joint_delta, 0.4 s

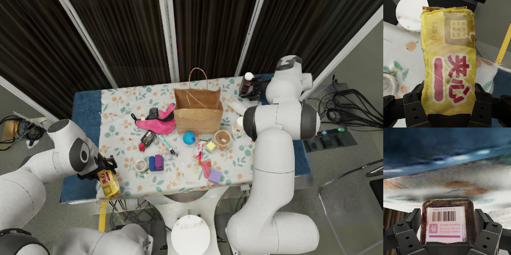R joints -6 61 -28 -81 84 95 -4, 678 -376 23, 29 80 -53, -94 34 0, 67. L joints -19 -16 37 -160 9 126 123, 274 322 122, -32 -12 -94, -36 93 0, 49. Camera 61 -36 1045, 39 -3 -92, -11 -99 -2

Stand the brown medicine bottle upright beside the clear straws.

R501497502497499507501518 L500500500500500500500499
